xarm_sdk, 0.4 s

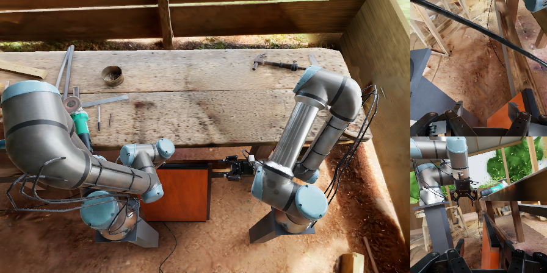R 253 -78 -100, 2 100 -4, 98 -3 -21, 66. L 191 327 -38, -12 58 -81, 99 -2 -16, 76. Camera -194 25 1074, 47 -3 -88, -4 -100 1
right.set_servo_cartesian([253.0, -78.5, -100.0, -99.7, -77.8, 8.4])
right.set_gripper_position(642)
left.set_servo_cartesian([190.6, 326.8, -38.1, -168.7, -34.8, 82.4])
left.set_gripper_position(739)

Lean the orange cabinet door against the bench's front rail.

finish()
